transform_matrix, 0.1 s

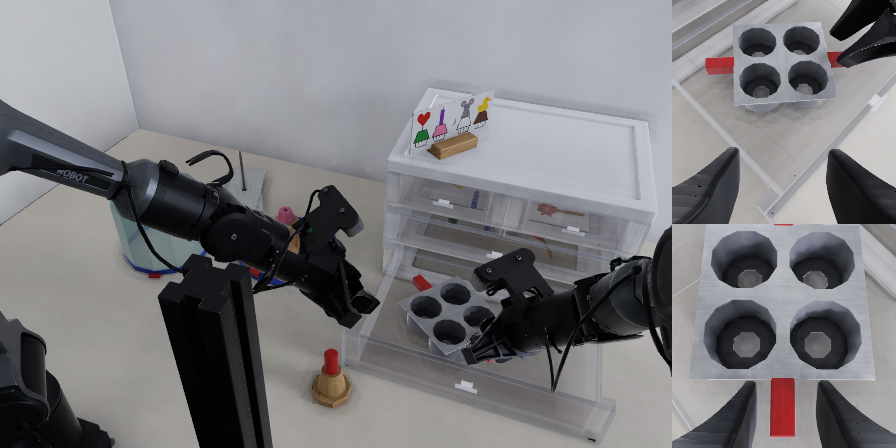R 340 -142 68, 37 46 -81, 78 -62 1, 31. L 277 23 152, 50 -50 -71, -70 -71 1, 45. Camera -199 -140 657, 72 30 -62, 38 -93 0
right matrix: 0.496 0.784 0.374 0.340 0.635 -0.621 0.459 -0.142 0.592 0.010 -0.806 0.068; gripper: 0.031
left matrix: 0.509 -0.700 0.501 0.277 -0.491 -0.714 -0.499 0.023 0.707 0.008 -0.707 0.152; gripper: 0.045

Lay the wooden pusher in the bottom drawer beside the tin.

right matrix: 0.493 0.788 0.369 0.340 0.629 -0.616 0.474 -0.141 0.601 -0.001 -0.799 0.069; gripper: 0.032
left matrix: 0.509 -0.700 0.501 0.277 -0.492 -0.714 -0.499 0.022 0.707 0.008 -0.708 0.152; gripper: 0.046
